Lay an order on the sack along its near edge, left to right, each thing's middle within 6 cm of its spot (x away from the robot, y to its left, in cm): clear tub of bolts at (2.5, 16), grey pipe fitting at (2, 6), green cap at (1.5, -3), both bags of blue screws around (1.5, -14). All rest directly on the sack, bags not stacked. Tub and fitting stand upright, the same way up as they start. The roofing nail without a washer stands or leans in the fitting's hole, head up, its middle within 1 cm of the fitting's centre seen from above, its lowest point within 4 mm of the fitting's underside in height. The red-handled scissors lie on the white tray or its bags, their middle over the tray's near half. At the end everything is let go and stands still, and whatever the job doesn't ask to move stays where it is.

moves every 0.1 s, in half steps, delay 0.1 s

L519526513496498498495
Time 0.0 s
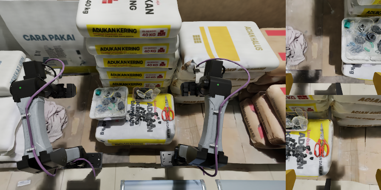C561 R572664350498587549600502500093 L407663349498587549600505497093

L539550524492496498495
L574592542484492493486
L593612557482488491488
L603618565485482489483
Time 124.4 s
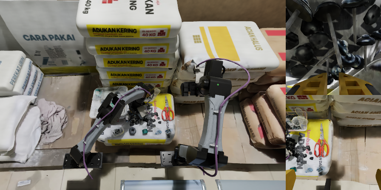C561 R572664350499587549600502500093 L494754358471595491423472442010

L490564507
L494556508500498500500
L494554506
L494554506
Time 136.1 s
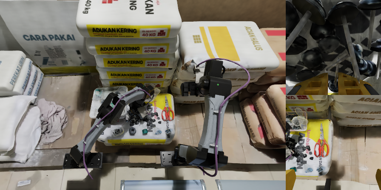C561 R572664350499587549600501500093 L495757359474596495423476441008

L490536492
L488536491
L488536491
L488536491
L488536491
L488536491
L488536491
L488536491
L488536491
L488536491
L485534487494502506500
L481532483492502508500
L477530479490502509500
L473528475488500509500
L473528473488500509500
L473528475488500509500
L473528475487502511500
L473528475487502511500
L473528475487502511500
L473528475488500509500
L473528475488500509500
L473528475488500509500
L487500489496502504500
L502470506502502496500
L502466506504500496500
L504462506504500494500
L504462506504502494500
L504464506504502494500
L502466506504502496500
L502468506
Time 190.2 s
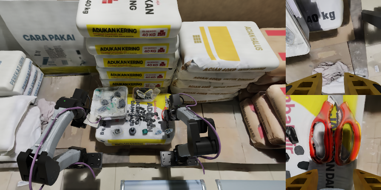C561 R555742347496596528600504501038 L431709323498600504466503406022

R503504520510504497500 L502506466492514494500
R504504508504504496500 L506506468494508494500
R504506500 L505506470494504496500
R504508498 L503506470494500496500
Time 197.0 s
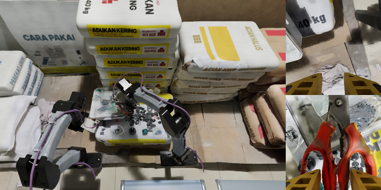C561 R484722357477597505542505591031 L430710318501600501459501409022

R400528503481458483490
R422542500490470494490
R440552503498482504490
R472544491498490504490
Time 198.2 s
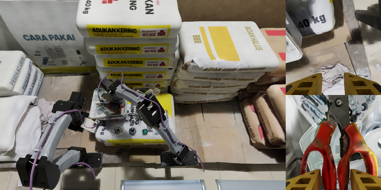C561 R461737365482598498525506597031 L430710318501600501459501409022

R491508482496492502490
R491508482496492502490
R491508482496492502490
R491508482496492502490
R491508482496492502490
R491508482496492502490
R491508482496492502490
R491508480496492502490
R493506482496492502490
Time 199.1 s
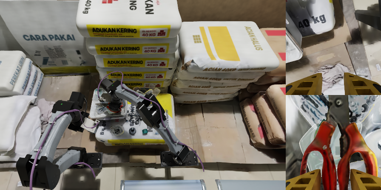C561 R461737365482598498524506597031 L430710318501600501459501409022

R495506482496494500490
R495506482496494500490
R495504484494496500490
R498504492498498500490
R502504500500500500490
R500504500500500500514
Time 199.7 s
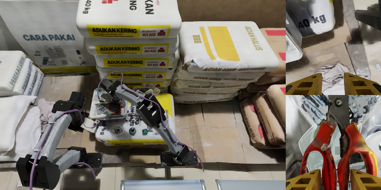C561 R461737365481598498523506597031 L430710318501600501459501409022

R500504500500500500508
R502504498500500500505
R506504496
R506504496
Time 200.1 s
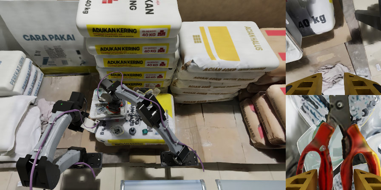C561 R460737366480598499523506597039 L430710318501600501459501409022

R506502496
R506502496
R514452501500502500500
R522402505504502502500
R544376496504510506500
R565352489505518512500
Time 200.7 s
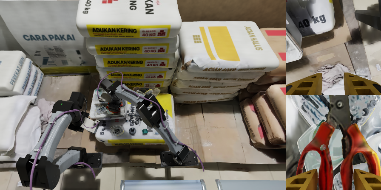C561 R460737366480598499523506597039 L430710318501600501459501409022

R605344479509532518500
R632356470511546523500
R640376471515554523500
R627388480521556525500
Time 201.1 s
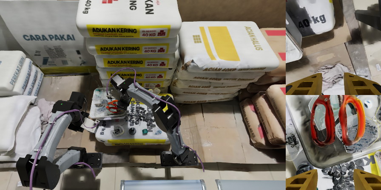C561 R479719360477597503536505593039 L430710318501600501459501409022

R591420490517546521500
R562446495513534515500
R530468505510522508500
R516480507508516506500
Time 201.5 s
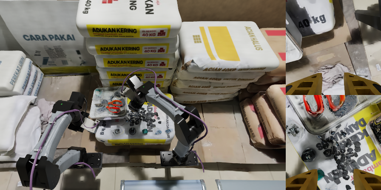C561 R495710355472595512552504585039 L430710318501600501459501409022

R507476510508512506500
R507472512510510506500
R507468512510510506500
R507468512510510504500
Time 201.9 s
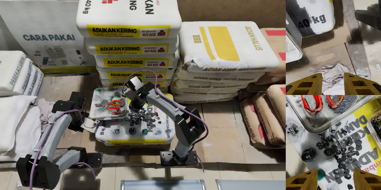C561 R496711355472595512554505584039 L430710318501600501459501409022

R507468512508510504500
R507468512508508504500
R507468512510508504500
R507470510510508504500
R507468510510508504500
R507470510508508504500
R507468510508508504500
R507468512510508504500
R507470510510508504500
R507470510508508504500
R507468512508508504500
R507468510510508504500
R507468510510508504500
R507470510508508504500
R507470510508508504500
R507470510508508504500
R507470510508508504500
R507468510510508504500
R507470510510508504500
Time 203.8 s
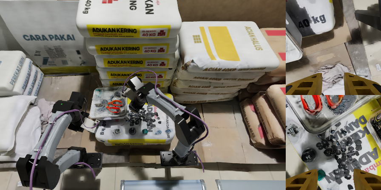C561 R496711355471595513555505584039 L430710318501600501459501409022

R506474508508506504500
R504482508506504502500
R504486508504504502500
R504488506
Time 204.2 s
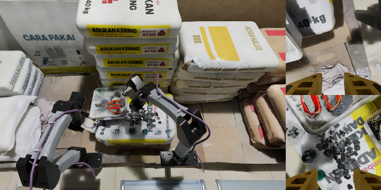C561 R497709355470594515556505583039 L430710318501600501459501409022

R504486506
R504488506504504500500
R502488506
R495490512500522496495
R487492519496540492495
R472500535489568489489
R462518540481588485492
R460538540471602489488
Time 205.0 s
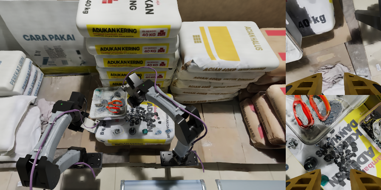C561 R494706360473594520571506570028 L430710318501600501459501409022

R466544538468610490491
R470540539468616494487
R470534535466618496491
R469540528466618498492
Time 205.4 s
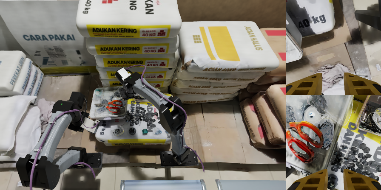C561 R487711368482596519596513525012 L430710318501600501459501409022

R471546525464618500500
R477578515466608500494
R482602507468596502500
R490608496472574501500
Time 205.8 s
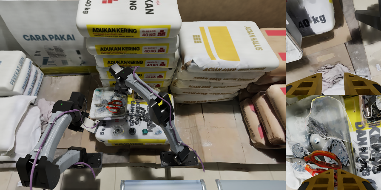C561 R480718373486598516594519471000 L430710318501600501459501409022

R488602499480556503500
R490572500488534501500
R494550498492520500500
R498536498494512498500
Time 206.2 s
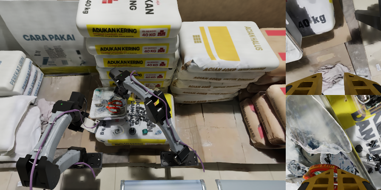C561 R479728371488599512583517446000 L430710318501600501459501409022

R500532494494506498500
R502532492492504496500
R504532490492502496500
R504530490492502496500
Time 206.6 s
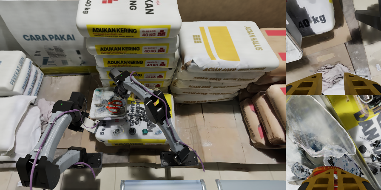C561 R478729372487598513581518444000 L430710318501600501459501409022

R504530490492502494500
R506530490492502494500
R507530488492502494500
R507530488492502494500
R507530488492500494500
R505530488492500494500
R505530488492500494500
R505530488492500494500
R505530488492500494500
R505530488492500494500
R505528488492500496500
R504524490492500496500
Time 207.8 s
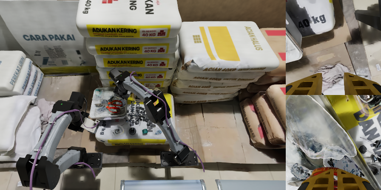C561 R478730372487598512581517443000 L430710318501600501459501409022

R504514492
R502506496
hold
hold
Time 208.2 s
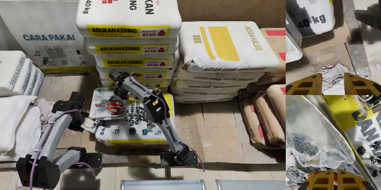C561 R478732371489599511581516443000 L430710318501600501459501409022

hold
hold
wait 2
R500496498
R500496498
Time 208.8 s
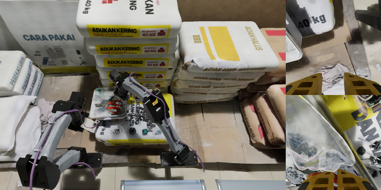C561 R478733371489599510581515443000 L430710318501600501459501409022

R500496498
R507468488506482492514
R513440479515462485508
R521432475517446481509
R525422475523436477500
R531446484521434479514
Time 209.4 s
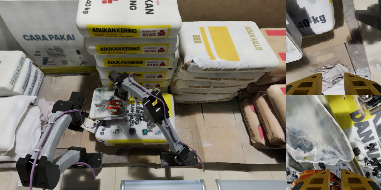C561 R479732370492599510588512455010 L430710318501600501459501409022

R536478494519436481511
R540502502519438481515
R534510510523438483509
R517500521524452493505
